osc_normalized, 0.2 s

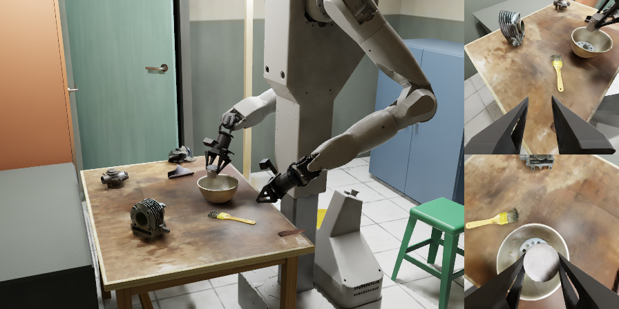R 341 -125 133, 49 25 -83, 49 -87 2, 51. L 311 241 156, 51 -58 -64, -75 -66 -1, 41. Base. Camera 1047 1623 883, -39 -86 -34, -91 41 0

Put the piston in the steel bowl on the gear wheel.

[-0.043, 0.023, -0.018, 0.009, 0.016, 0.001, 0.79, 0.000, 0.000, 0.000, 0.000, 0.000, 0.000, 0.08, 0.000, 0.000, 0.000]
